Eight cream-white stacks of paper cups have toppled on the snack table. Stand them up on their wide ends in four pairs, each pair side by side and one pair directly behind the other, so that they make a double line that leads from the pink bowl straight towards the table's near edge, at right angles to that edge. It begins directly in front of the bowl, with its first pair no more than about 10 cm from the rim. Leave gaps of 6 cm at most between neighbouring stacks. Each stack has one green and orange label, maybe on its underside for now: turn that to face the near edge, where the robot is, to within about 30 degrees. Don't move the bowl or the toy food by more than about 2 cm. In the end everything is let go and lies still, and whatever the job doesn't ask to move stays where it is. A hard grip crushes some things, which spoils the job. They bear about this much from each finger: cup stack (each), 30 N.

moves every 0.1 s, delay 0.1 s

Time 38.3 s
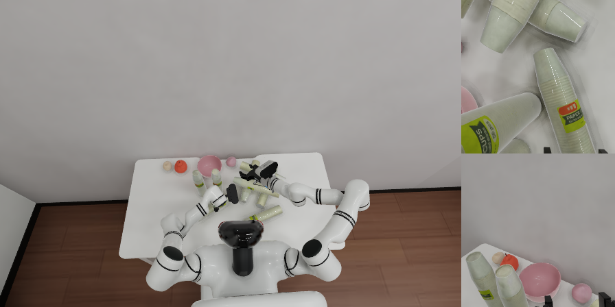C558 R517773393445555563579509561059e609706328 L477830371489596527524529407059e443755317

R510494504499503500500 L508500500498492498500e504488513
R512494503498503500500 L505498503499490498500
R513492506499504500500 L507498502499490498500
R507496503 L506500500499494499500
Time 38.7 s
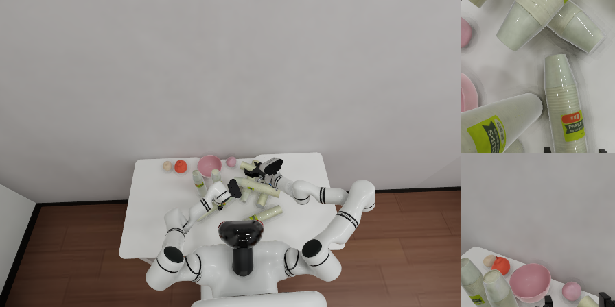C558 R522771395448556565582511556059e611703326 L479829372488596524538526411059e446752321

R505497502500502500500 L505500500499495500500e502490509
R506497502 L504499500500494499500e501489511
R507496503499502500500 L503497503500495499500
R507496503 L502498502500495499500
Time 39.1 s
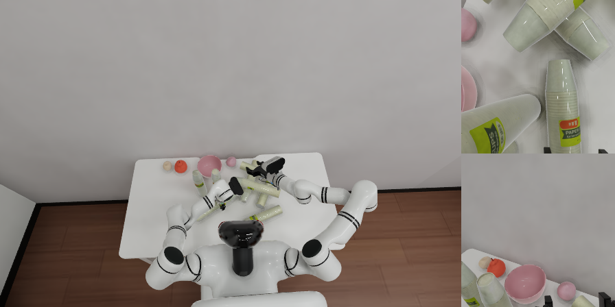C558 R524770396450556566583511554059e611700325 L481829372488597522545525414059e448749324

R506496503500502499500 L504499502500495499500
R508497503499503499500 L505500500499495499500e505491508
R505498502 L504499500499496500500e502490509
R502499501 L500499502
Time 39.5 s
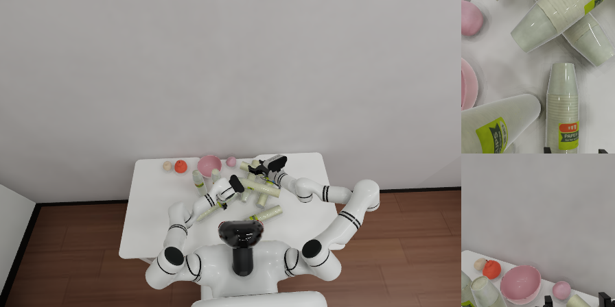C558 R526768397452557566585511552059e611698325 L483828372487597520552524418059e450747325

hold
hold
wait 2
L499506502
L499513504
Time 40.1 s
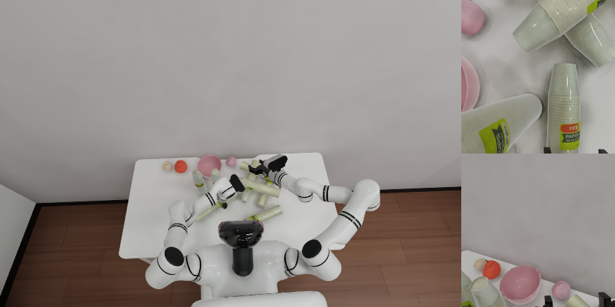C558 R526768397452557566585511552059e611698324 L483829373487597520552524418059e450747326

L499521504
L499525505
L498525504e505498501
L498522504e505497502
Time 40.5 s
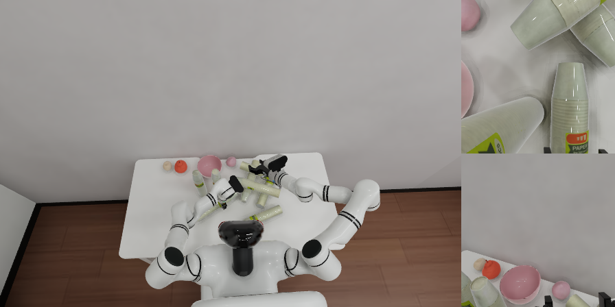C558 R526768397452557566585511552059e611698325 L482839375487597520552524418059e453747325

L497517505
L498515503
L500511500
L501508499
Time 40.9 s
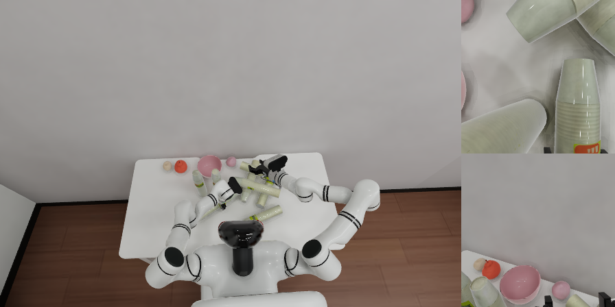C558 R526768397452557566585511552059e611698325 L480845377487597520552524418059e455747325

L501504499500500500494
L502502499500500499494e499497503
L501501500500500500488e498496503
L500499501500500500488
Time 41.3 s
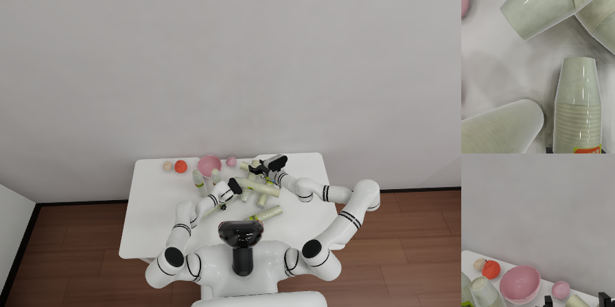C558 R526768397452557566585511552059e611698325 L481846376487597520552524418051e455747326

L500499500500500500488
L500500500500500500488
L499501500500500500488
L500500500500500500494
